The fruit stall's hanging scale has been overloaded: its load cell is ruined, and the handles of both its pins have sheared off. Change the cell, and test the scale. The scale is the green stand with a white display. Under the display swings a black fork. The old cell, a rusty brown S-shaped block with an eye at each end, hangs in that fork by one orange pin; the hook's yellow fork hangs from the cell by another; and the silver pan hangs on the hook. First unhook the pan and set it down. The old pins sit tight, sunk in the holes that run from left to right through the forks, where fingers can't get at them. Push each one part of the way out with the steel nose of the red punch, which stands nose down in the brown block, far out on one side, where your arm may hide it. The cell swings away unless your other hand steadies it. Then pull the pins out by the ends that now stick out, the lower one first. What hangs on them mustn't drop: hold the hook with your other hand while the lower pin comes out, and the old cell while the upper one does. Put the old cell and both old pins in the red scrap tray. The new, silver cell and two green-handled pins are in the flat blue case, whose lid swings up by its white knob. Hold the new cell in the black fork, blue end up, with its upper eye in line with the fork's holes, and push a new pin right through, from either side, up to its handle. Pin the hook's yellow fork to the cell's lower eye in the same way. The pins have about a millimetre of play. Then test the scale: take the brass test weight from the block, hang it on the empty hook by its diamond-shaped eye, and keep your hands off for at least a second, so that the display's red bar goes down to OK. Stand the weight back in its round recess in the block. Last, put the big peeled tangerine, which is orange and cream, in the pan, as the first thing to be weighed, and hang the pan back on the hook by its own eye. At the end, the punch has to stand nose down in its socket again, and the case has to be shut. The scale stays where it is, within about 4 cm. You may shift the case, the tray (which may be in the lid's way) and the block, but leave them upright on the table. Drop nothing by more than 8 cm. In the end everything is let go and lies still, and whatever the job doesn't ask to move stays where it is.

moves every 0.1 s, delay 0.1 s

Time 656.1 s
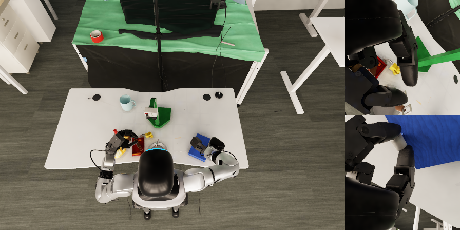C560 R555776356490599503542502591017e564712311 L454739354591542504504500400012e422735288

R510500505500487499490
R507499504500492499490
R508499504500493499490
R509499504500492499490
R511499504501490499490
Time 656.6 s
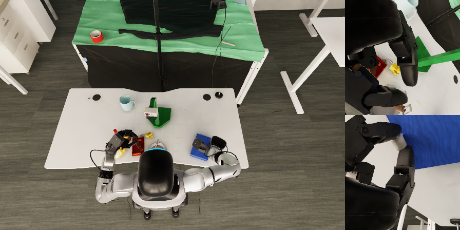C560 R557776357489599501528502596017e565711310 L454739354591542504504500400012e422735288

R511499504501490498490
R508499503501494498490
R506499501
R505499500
R505499501
